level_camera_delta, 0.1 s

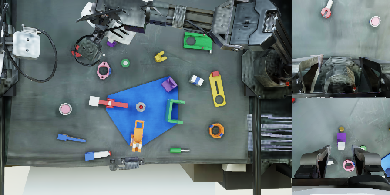R -62 768 222, -2 100 -2, 84 0 -54, 45. L -290 608 117, 7 100 1, 0 1 -100, 63. Camera 852, 6 100 3, 100 -6 0

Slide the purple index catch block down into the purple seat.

R503509506500500499501 L500500500500500500500
